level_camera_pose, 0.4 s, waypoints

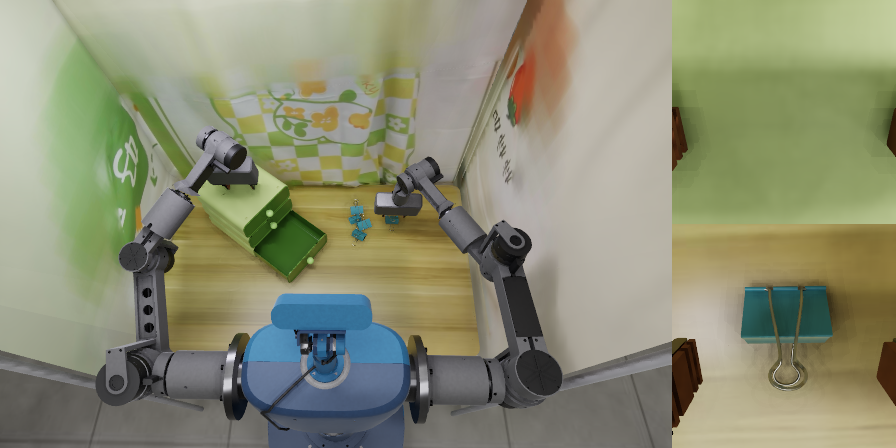R 169 1166 664, 2 97 24, 100 0 -6, 60. L -303 997 670, 1 98 21, 100 -1 -1, 68. Camera 1232, -2 88 47, 100 2 0
R542791416502597524600500494060 L424749417501598521600499499068

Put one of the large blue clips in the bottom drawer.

R542804418502597524600499494055
